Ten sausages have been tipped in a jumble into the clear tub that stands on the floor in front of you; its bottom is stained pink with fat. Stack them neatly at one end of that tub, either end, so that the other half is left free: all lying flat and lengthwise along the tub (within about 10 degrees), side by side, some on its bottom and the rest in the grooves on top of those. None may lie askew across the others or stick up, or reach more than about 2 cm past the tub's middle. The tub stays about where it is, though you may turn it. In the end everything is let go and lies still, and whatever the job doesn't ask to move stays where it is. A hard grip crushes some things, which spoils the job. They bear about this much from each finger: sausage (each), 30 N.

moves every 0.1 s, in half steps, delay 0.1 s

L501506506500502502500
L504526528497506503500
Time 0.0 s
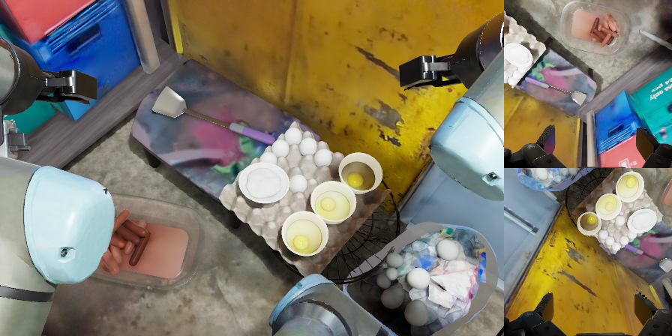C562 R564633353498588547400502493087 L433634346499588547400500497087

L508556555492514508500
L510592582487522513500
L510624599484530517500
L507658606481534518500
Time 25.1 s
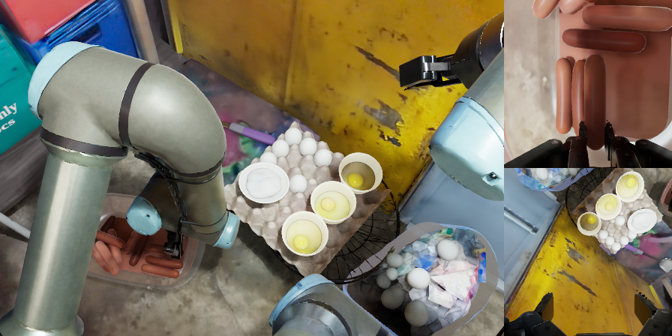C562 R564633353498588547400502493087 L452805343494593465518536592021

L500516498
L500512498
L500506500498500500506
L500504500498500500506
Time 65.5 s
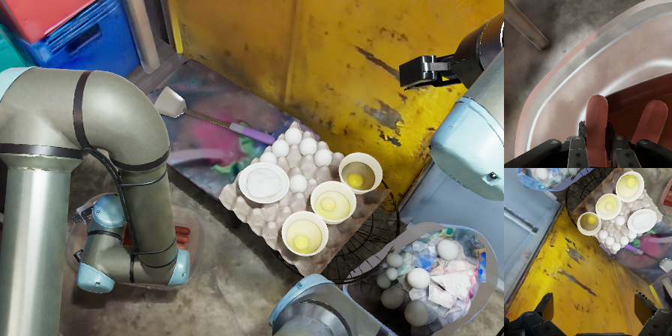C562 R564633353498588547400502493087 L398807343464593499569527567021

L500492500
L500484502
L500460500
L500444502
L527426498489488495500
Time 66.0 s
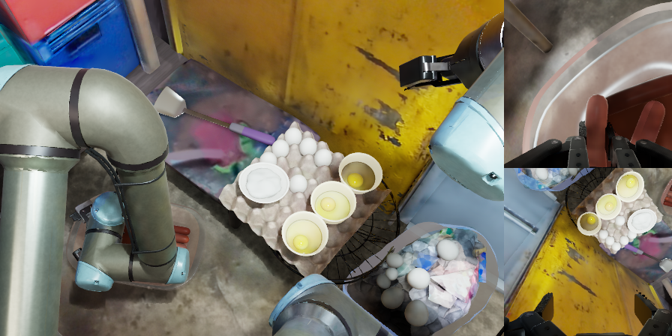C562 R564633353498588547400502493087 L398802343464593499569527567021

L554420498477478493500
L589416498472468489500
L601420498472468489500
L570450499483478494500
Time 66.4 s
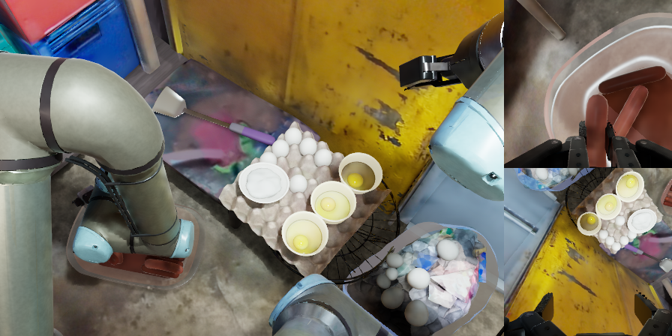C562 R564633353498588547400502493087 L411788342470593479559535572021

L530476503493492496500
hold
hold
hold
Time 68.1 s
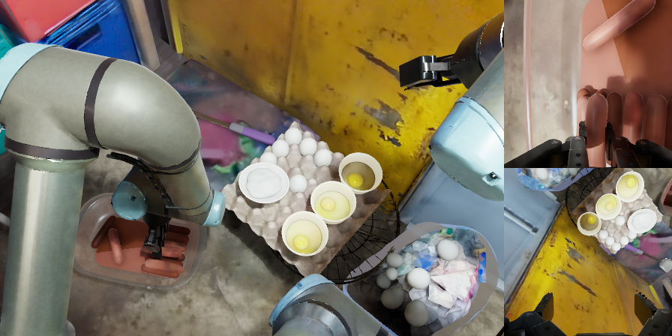C562 R564633353498588547400502493087 L441798342492589455514545588021

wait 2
L500510498
L501518496
L499524496
L499522496
L499518496
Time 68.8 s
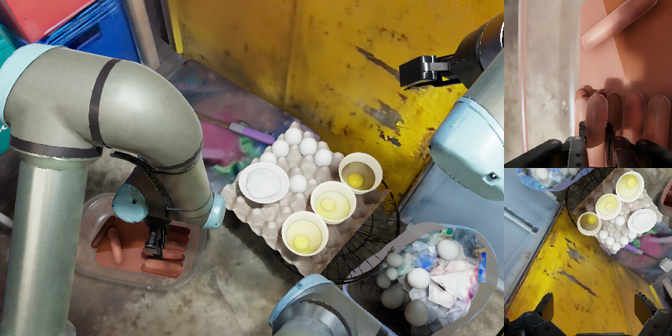C562 R564633353498588547400502493087 L441801341492589455514545588021

L499514496
L500508498500500500505
L500504500500500500505
L502498502500500500505
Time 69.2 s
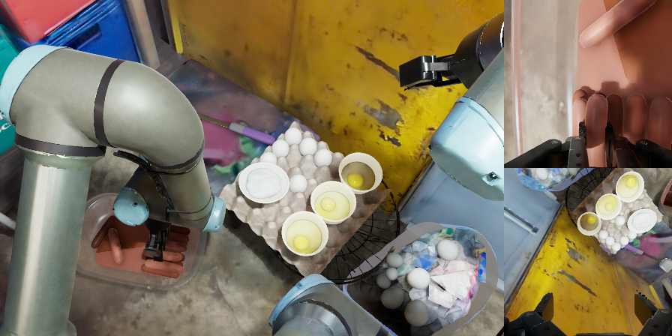C562 R564633353498588547400502493087 L441803341492589455514545588026

hold
L501486506
L503476513
L488448516510514500510
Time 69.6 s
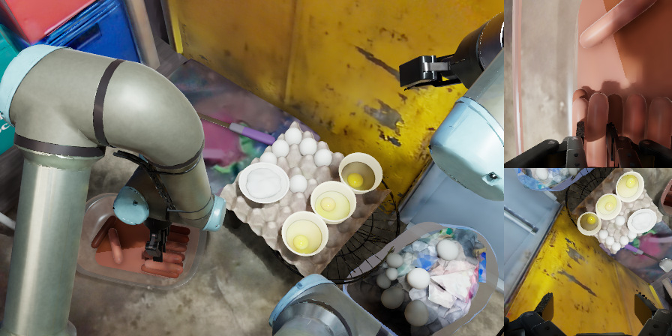C562 R564633353498588547400502493087 L441801342492589455514545588026

L475428513523526499510
L459408509530536496509
L457408511530534494500
L450412513527536492500
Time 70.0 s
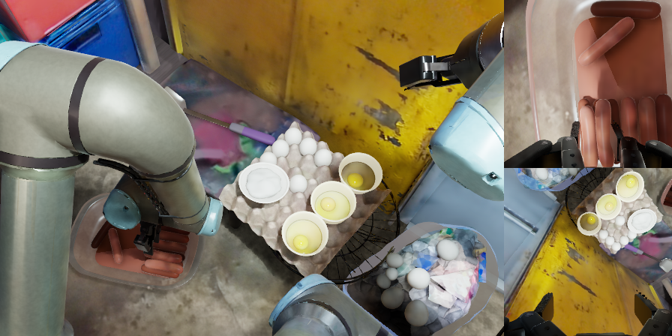C562 R564633353498588547400502493087 L436787344488595471531531590036

L448420513527536490500
L465450509516524493500
L485478503507508497500
hold
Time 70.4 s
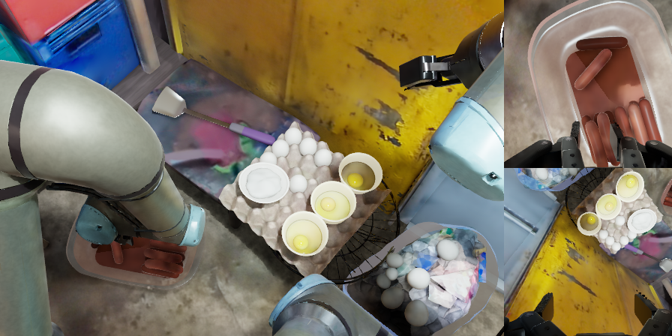C562 R564633353498588547400502493087 L429777345488598484546520586036

hold
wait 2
L498502502500502500500
L493510505501508496500
L486520507501516494500
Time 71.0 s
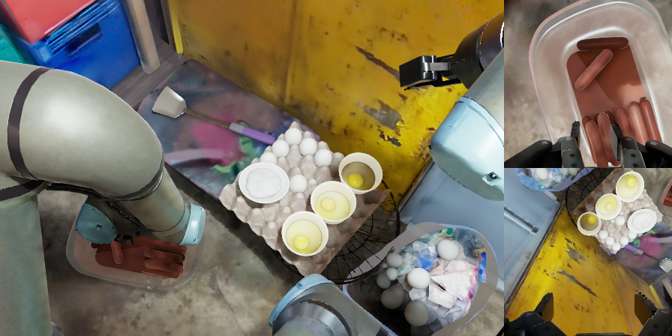C562 R564633353498588547400502493087 L429777346488598484547519586036

L477532509502526490500
L473540510503532488500
L467548509505538487500
L463552508505540489500
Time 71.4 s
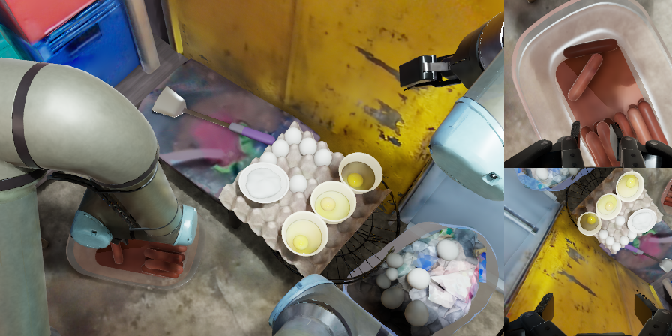C562 R564633353498588547400502493087 L424784348493599488564514576036

L460554505507544489500
L458554505507544489500
L459554499509544490500
L460550497508542492500
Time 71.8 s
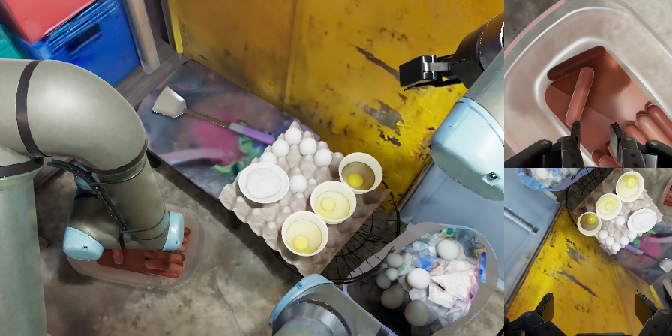C562 R564633353498588547400502493087 L417793349497600494583506556036

L464546494508538494500
L470538495507532495500
L479530495505524497500
L486518497502516498500
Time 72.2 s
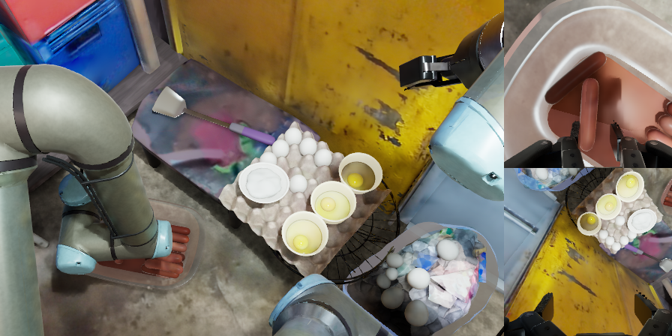C562 R564633353498588547400502493087 L411800348500600499593500537036

L493508496500506500500
L498504498
hold
hold
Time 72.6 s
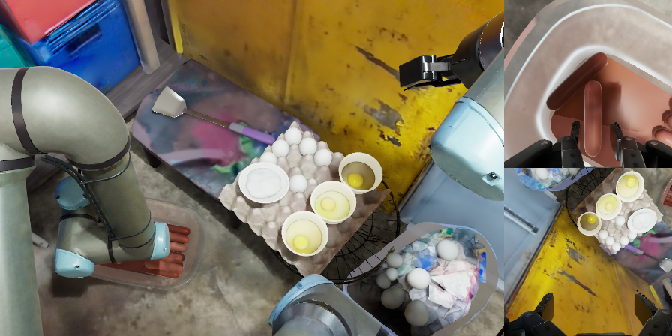C562 R564633353498588547400502493087 L410801348500600500594500535036

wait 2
L497510505
L495518513
L495518513
L497520505
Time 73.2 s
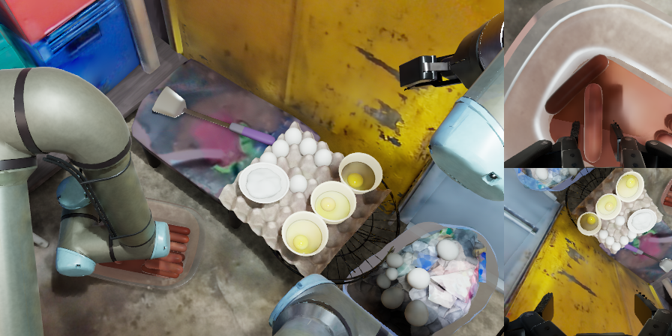C562 R564633353498588547400502493087 L410804350500600500594500535036

L498526500
L498534500
L498530500
L498522500
